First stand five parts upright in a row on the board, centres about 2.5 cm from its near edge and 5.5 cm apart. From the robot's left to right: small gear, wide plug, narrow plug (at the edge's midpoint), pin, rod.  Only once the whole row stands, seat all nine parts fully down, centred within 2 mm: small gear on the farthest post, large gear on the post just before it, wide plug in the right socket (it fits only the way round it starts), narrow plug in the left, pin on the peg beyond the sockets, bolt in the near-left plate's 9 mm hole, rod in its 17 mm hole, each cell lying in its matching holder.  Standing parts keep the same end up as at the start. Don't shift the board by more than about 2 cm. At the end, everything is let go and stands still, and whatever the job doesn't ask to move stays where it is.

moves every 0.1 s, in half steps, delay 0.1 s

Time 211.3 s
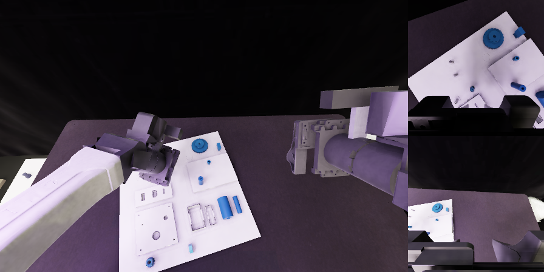C554 R556592298497567574600498506074 L469632302511593535595501468035

L493520528496494502500
L493512519
L492504515
L492500515
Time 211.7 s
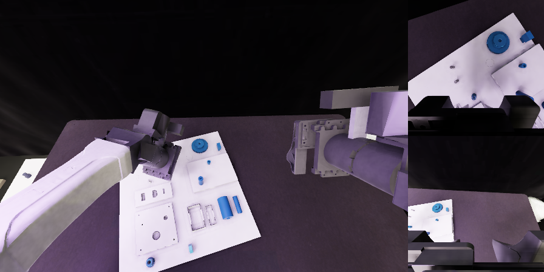C554 R556592298497567574600498506074 L469635305510594534595501469035

L493502514
L493502514
L494502510
L495504504
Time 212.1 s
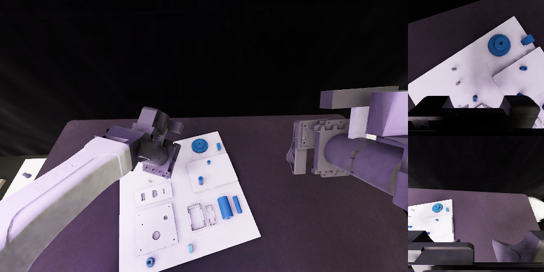C554 R556592298497567574600498506074 L468635307510593535595501470035

hold
hold
hold
hold
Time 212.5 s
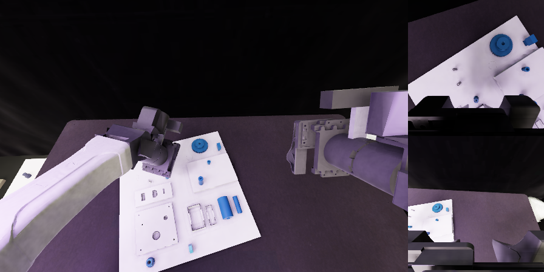C554 R556592298497567574600498506074 L468635307509594534596501471035

hold
L501508502
L500514504
L501526506
L502534508
L500536504
L497542495
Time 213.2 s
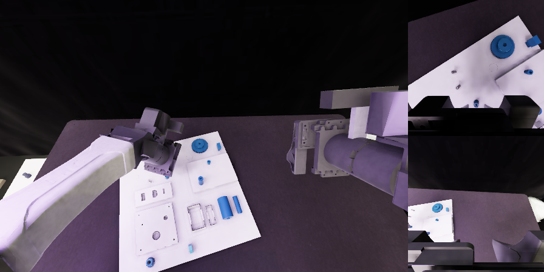C554 R556592298497567574600498506074 L468638309510593535596501471035

L496536486494500501500
L495530485492500502500
L495524485494500501500
L496518486
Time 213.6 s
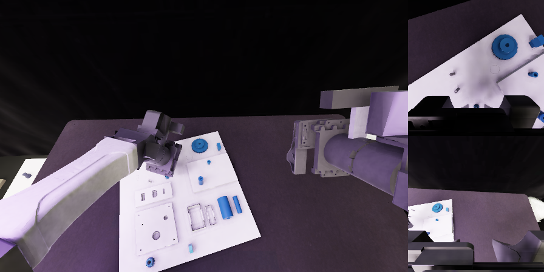C554 R556592298497567574600498506074 L468640310509593535596501471035

L496516486
L496516486
L498514487
L499508494
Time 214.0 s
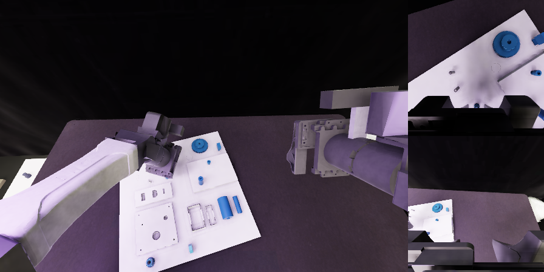C554 R556592298497567574600498506074 L468642309509594533596501471035

hold
hold
hold
hold
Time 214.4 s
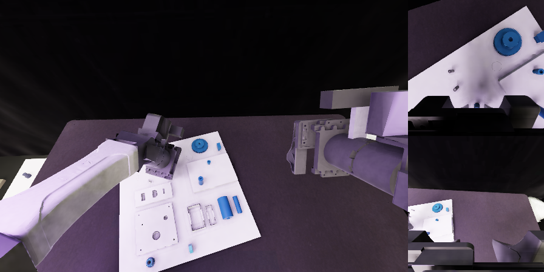C554 R556592298497567574600498506074 L468643308509594533596501471035

L500498500500500500475
L500498500500500500475
L500500500500500500478
L500500500500500500490
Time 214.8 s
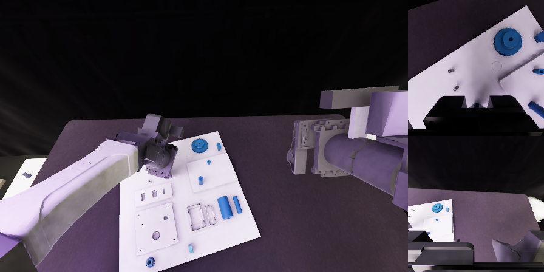C554 R556592298497567574600498506074 L468643308509594533596501471010

L500500500500500500491
L500498500500500500491
hold
L501480502506500499491
L501462506510500498491
L505446502510502498491
L511430499510504498491
L527418474508512498491
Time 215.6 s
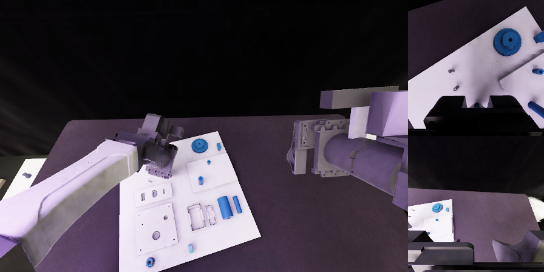C554 R556592298497567574600498506074 L468642308509594533596501471009

L548408457510518498491
L571416435512528497491
L584432416510536498491
L582460397504542498491
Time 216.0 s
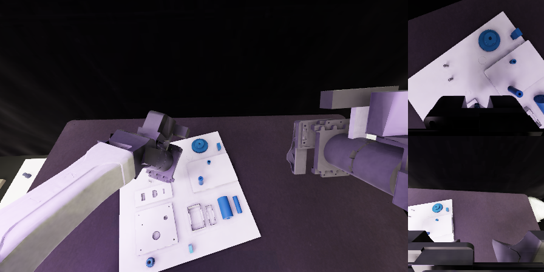C554 R556592298497567574600498506074 L474632300512593534593501463009

L577478392500544500491
L575486392498546501491
L577484392500546500491
L576490395502544499491
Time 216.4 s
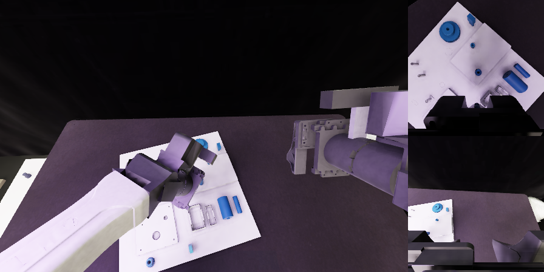C554 R556592298497567574600498506074 L487631283518594529582501443009

L575496396502542499491
L565508409502534499491
L559514423503526496491
L541520445503516496491
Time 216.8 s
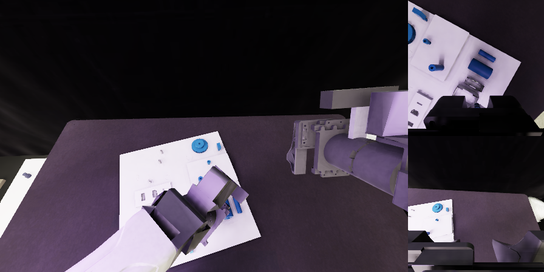C554 R556592298497567574600498506074 L499634267522595522568501427009

L530520461503510496491
L520520477505504496491
L515524484
L506524488
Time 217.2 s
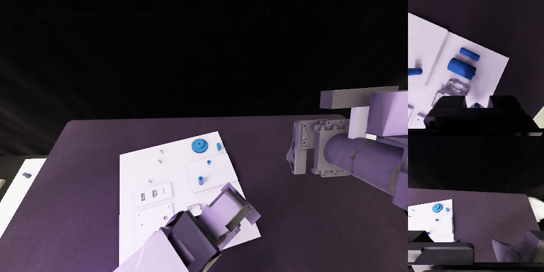C554 R556592298497567574600498506074 L504639261526594522564501423009

L503520492
L504512494
L502508495
L502504495
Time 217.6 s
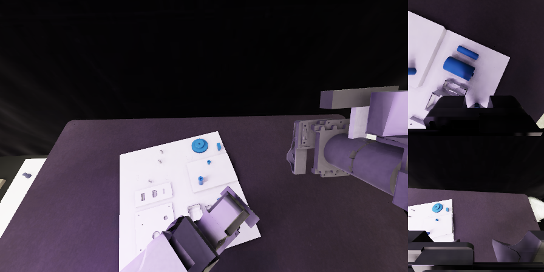C554 R556592298497567574600498506074 L504642261527594523564500423009

L502504495
L502504495
L502504495
L503502496
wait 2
